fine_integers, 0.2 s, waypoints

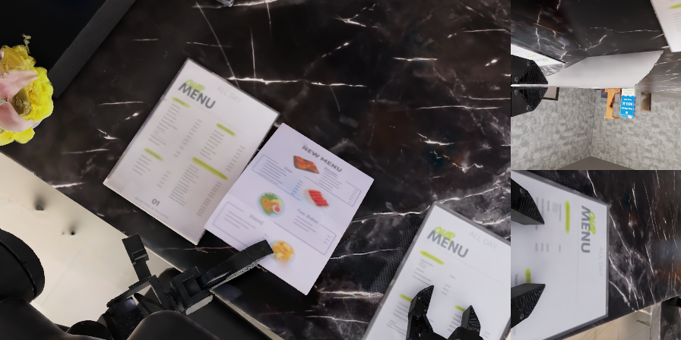R 396 -260 18, 78 12 -62, 16 -99 1, 70. L 254 56 123, 92 -38 -14, 16 1 99, 2. Camera 173 10 1172, 17 13 -98, 61 -79 0
39586,-26040,1787,-27627,-2207,-13408,7016,25358,5608,12310,14471,10437,8170,179

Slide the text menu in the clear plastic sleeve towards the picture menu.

39657,-25830,1289,-27577,-2152,-13411,7047,25082,4943,9032,14578,10915,7831,0
